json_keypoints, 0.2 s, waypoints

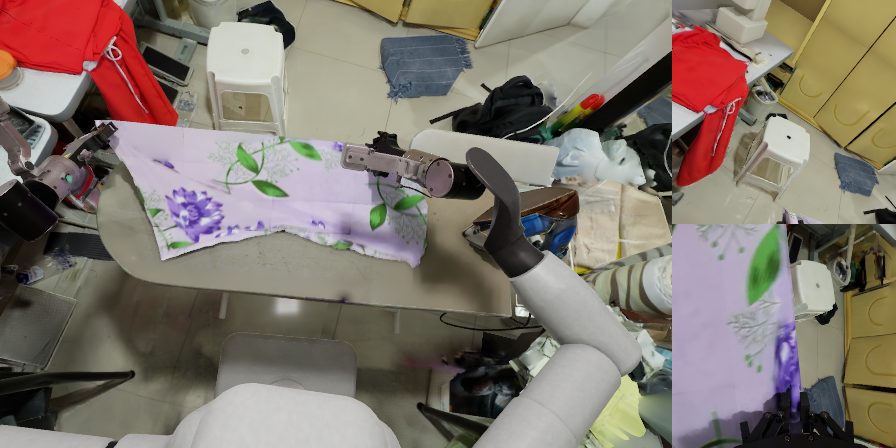R 578 -103 133, 55 45 -71, 81 -6 59, 9. L 540 443 122, 87 2 -49, 27 -85 45, 11. Camera 150 20 863, 33 -8 -94, 9 -99 12
{"right": {"points": [512.6, -156.3, 217.4, 566.5, -101.7, 123.9, 590.1, -103.4, 141.2]}, "left": {"points": [436.0, 441.1, 181.4, 544.6, 429.9, 129.4, 536.2, 456.2, 115.4]}}

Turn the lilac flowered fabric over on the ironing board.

{"right": {"points": [513.1, -158.1, 217.3, 570.9, -104.2, 126.5, 587.1, -105.4, 138.2]}, "left": {"points": [435.6, 441.6, 183.4, 543.2, 435.3, 129.7, 537.9, 452.3, 120.7]}}
